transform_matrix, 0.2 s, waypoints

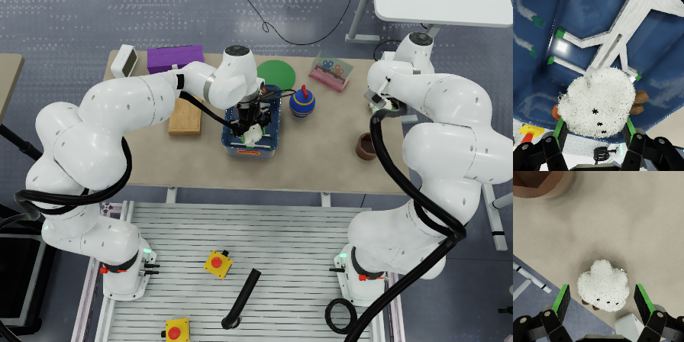R 565 -497 60, -1 0 -100, 69 72 0, 89. L 388 -13 97, -23 -12 -97, 44 -90 0, 74. Camera -184 -23 1149, 39 0 -92, 3 -100 2
right matrix: -0.723 0.691 -0.009 0.565 0.691 0.723 0.003 -0.497 0.008 -0.004 -1.000 0.060; gripper: 0.089
left matrix: 0.868 0.438 -0.234 0.388 0.422 -0.899 -0.116 -0.013 -0.261 0.002 -0.965 0.097; gripper: 0.074

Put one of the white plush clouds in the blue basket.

right matrix: -0.721 0.693 -0.009 0.565 0.693 0.721 -0.001 -0.498 0.006 -0.007 -1.000 0.061
left matrix: 0.868 0.431 -0.247 0.388 0.421 -0.902 -0.094 -0.012 -0.263 -0.022 -0.964 0.090; gripper: 0.034
